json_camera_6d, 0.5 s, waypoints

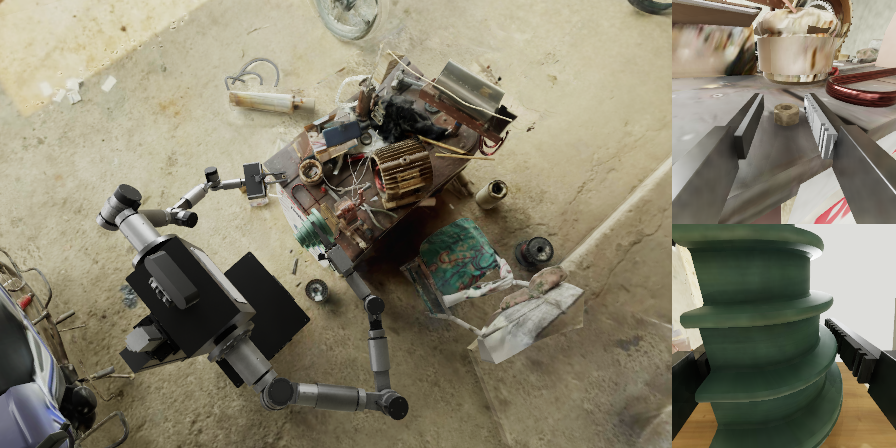R -70 9 1303, -60 -80 10, 5 -16 -99, 60. L -236 -216 1833, 98 -16 11, 18 96 -22, 31. Camera 1746, 0 -23 -97
{"right": {"position": [-0.070, 0.009, 1.303], "rotation": [-0.802, 0.583, -0.133, 0.046, -0.162, -0.986], "gripper": 0.060}, "left": {"position": [-0.236, -0.216, 1.833], "rotation": [0.065, -0.239, -0.969, 0.182, 0.957, -0.224], "gripper": 0.031}}

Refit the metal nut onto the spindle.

{"right": {"position": [-0.066, 0.003, 1.303], "rotation": [-0.802, 0.582, -0.132, 0.045, -0.162, -0.986], "gripper": 0.019}, "left": {"position": [-0.236, -0.216, 1.833], "rotation": [0.072, -0.239, -0.968, 0.180, 0.958, -0.223], "gripper": 0.000}}
